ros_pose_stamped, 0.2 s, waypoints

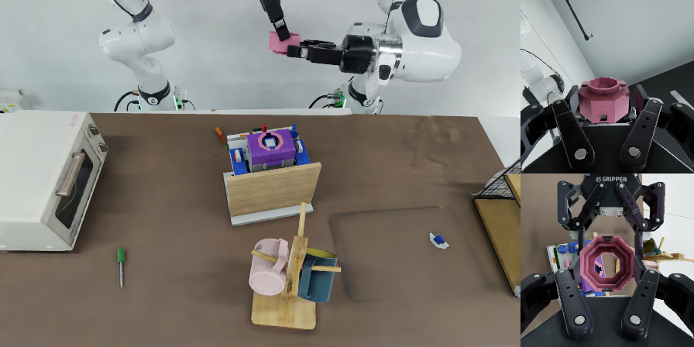R 417 29 512, 40 43 -81, 90 -2 43, 62. L 432 41 490, -6 -100 5, 90 -3 44, 71. Camera 1031 -35 884, -58 3 -81, 1 100 2
right_pose: {position: {x: 0.4170, y: 0.0293, z: 0.5116}, orientation: {x: -0.645, y: -0.699, z: -0.309, w: 0.002}}
right_gripper: {position: 0.0619}
left_pose: {position: {x: 0.4323, y: 0.0409, z: 0.4904}, orientation: {x: 0.594, y: 0.348, z: -0.403, w: 0.603}}
left_gripper: {position: 0.0708}

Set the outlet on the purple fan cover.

right_pose: {position: {x: 0.4167, y: 0.0288, z: 0.5125}, orientation: {x: -0.647, y: -0.696, z: -0.311, w: -0.005}}
right_gripper: {position: 0.0223}
left_pose: {position: {x: 0.4333, y: 0.0694, z: 0.4886}, orientation: {x: 0.594, y: 0.345, z: -0.407, w: 0.602}}
left_gripper: {position: 0.0701}
